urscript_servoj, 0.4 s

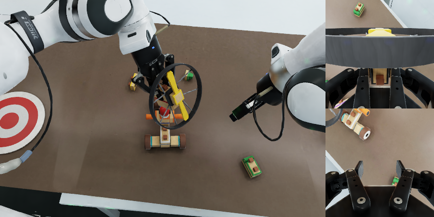R joints 45 -32 -19 -142 9 122 -16, 357 -168 225, -2 36 -93, 67 -69 -28, 60. L joints -17 -3 -18 -110 -32 98 105, 384 49 253, -36 -37 -86, -78 62 6, 32. Camera -7 8 859, 49 6 -87, 10 -99 -1
servoj([0.7808, -0.5539, -0.3237, -2.4829, 0.1602, 2.1329, -0.2848]) # right
rq_move(79) # right
servoj([-0.2919, -0.0550, -0.3129, -1.9217, -0.5533, 1.7106, 1.8294]) # left
rq_move(162) # left

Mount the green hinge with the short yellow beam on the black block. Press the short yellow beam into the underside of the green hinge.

servoj([0.6965, -0.6410, -0.2448, -2.6289, 0.0645, 2.1415, -0.1499]) # right
servoj([-0.3226, -0.1451, -0.3466, -2.0325, -0.4879, 1.8053, 1.9354]) # left
rq_move(254) # left
